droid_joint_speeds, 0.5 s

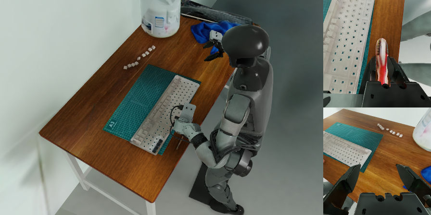R joints -6 -21 -42 -29 -14 52 80, 234 -275 124, 73 33 -60, 37 -93 -5, 82. L joints -15 43 -25 -23 9 32 -63, 188 64 21, 3 -63 -77, -100 -4 -1, 22. Camera -23 787 1185, 25 -53 -81, -91 -41 -1

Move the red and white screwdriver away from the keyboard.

[0.00, 0.00, 0.00, 0.00, 0.00, 0.00, 0.00, 0.00, 0.00, -0.01, -0.01, 0.05, 0.00, -0.05, 0.00, 0.85]
